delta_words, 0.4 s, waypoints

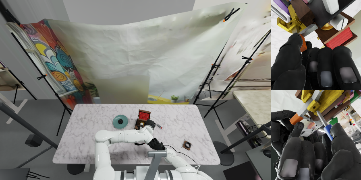R 120 1136 442, -81 36 47, 36 93 -9, 12, tips 26 -142 204, 33 -147 186, 12 -122 113, 25 -126 115, 25 -115 98. L 142 1078 523, 8 100 -3, 22 1 98, 14, tips -8 155 186, 2 164 189, -9 130 109, -4 127 98, 8 126 85. Camera 1320, 0 73 69, 100 -1 0

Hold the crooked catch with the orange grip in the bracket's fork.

R right 2 away 7 tipaway 0 close 12t500500500i500500500r500500500l500500500 L right 0 close 14t500500500i500500500
